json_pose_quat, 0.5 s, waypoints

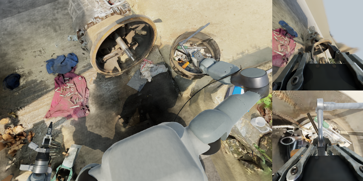R 458 -580 112, 59 -9 -80, 19 -95 25, 16. L 307 433 401, 87 -49 -6, -17 -42 89, 46. Camera 133 -4 1343, 18 -7 -98, -38 -92 0
{"right": {"position": [0.458, -0.580, 0.112], "rotation": [0.093, 0.940, 0.132, 0.301], "gripper": 0.016}, "left": {"position": [0.307, 0.433, 0.401], "rotation": [0.497, 0.697, 0.213, 0.472], "gripper": 0.046}}

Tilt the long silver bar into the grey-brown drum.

{"right": {"position": [0.453, -0.581, 0.107], "rotation": [0.091, 0.941, 0.132, 0.298], "gripper": 0.032}, "left": {"position": [0.307, 0.432, 0.401]}}
